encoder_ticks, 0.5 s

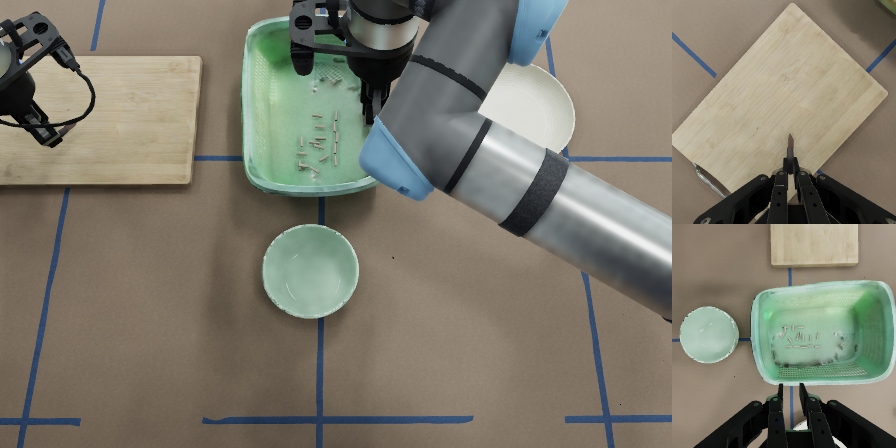R joints 43 -35 75 -94 118 -33, 588 -76 157, 0 0 -100, 100 -1 0, 26. L joints -55 -118 -77 -108 -126 0, 606 402 58, -1 -1 -100, -74 -68 1, 11. Camera 189 -18 796, 35 -1 -94, -1 -100 1
2539,1646,2907,978,3391,1677,26,1428,706,1176,820,619,2053,11

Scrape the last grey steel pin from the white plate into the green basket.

2539,1646,2908,979,3390,1678,26,1436,689,1244,770,627,2040,0
